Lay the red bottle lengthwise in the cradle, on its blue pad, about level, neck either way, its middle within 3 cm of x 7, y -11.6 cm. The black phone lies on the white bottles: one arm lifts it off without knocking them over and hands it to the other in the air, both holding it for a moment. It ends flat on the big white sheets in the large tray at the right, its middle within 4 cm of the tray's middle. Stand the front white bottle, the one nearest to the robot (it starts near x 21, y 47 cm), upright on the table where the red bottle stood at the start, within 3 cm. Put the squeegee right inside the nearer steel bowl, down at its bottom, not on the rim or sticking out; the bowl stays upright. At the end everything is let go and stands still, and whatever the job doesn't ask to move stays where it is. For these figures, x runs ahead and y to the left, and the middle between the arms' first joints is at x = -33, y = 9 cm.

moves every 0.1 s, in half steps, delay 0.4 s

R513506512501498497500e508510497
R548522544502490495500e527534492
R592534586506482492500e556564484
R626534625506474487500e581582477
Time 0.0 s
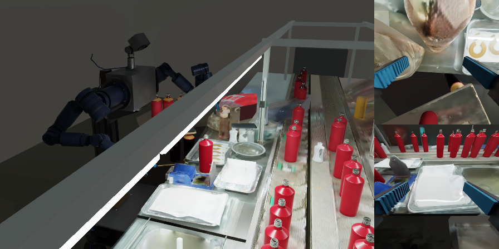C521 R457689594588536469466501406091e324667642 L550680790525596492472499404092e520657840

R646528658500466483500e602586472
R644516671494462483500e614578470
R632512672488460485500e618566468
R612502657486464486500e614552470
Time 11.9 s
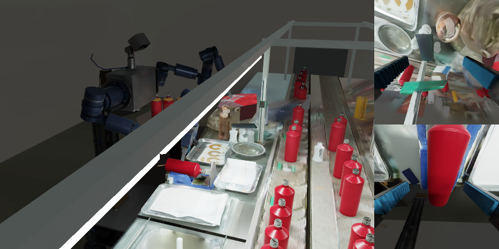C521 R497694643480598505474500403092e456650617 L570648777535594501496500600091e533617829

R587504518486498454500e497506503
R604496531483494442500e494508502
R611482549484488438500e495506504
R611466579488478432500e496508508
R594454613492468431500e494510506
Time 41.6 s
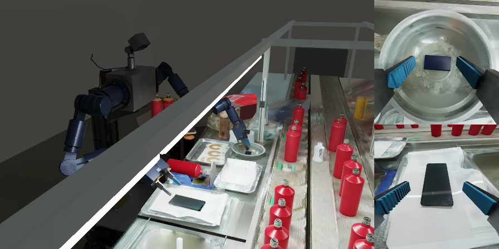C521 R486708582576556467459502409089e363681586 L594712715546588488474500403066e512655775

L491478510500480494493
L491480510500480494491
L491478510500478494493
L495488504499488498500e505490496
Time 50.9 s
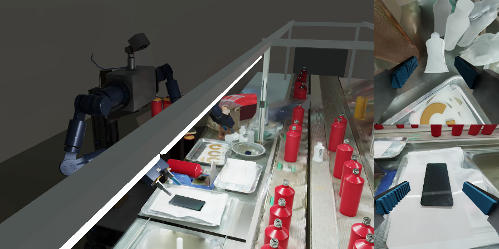C521 R486708582576556467459502409089e363681586 L570705761546580538564499423063e496676778

L500504500
L502504499
L500504500498498501500
L500504500e512498509
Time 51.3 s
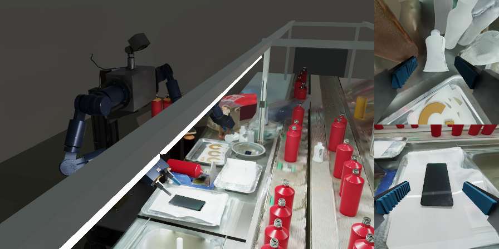C521 R486708582576556467459502409089e363681586 L570707761545581539566500425063e497675778

L500504500498498501500e512496509
L501504502
L502506499500498500500
L502506499500496500500
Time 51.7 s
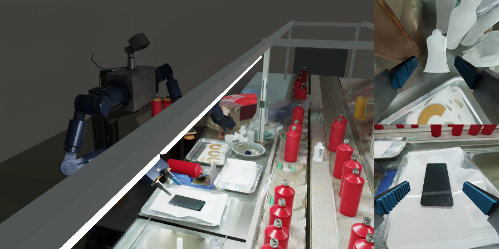C521 R486708582576556467459502409089e363681586 L570708761543581539567500426063e498674778

L500504500
L500504500
hold
Le508496504
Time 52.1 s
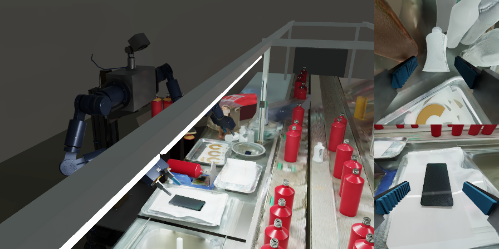C521 R486708582576556467459502409089e363681586 L570709761542582540568500427063e499674779

Le510496503
hold
hold
hold
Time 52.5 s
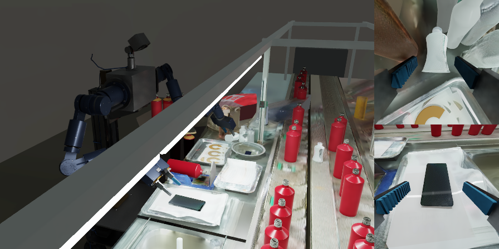C521 R486708582576556467459502409089e363681586 L570709761542582540569500427063e499674779

L504508505
L510514509
L512518510502502499500
L512518509
L510518509500504500500
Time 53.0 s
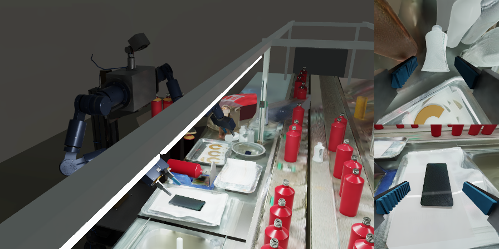C521 R486708582576556467459502409089e363681586 L571710761542582539569500427063e499674780

L510520511
L510520511
L510518509
L507518508
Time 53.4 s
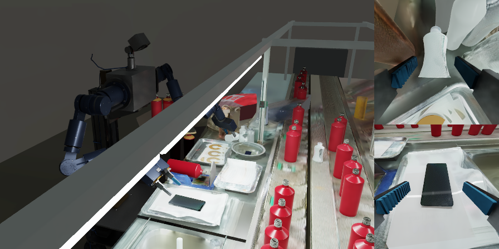C521 R486708582576556467459502409089e363681586 L573713763543581539568500426063e500675782

L506514506
L506510504
L503506503
L501504502502500499468
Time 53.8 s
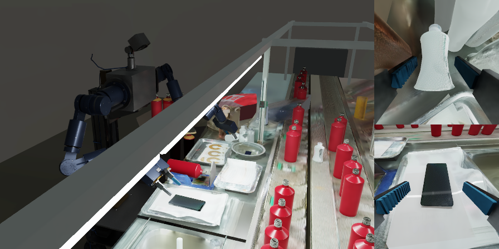C521 R486708582576556467459502409089e363681586 L575716765544581539567500426063e500676784

L500502500502500499468
L500500500500500500483
L500500500500500500483
L500500500500500500483
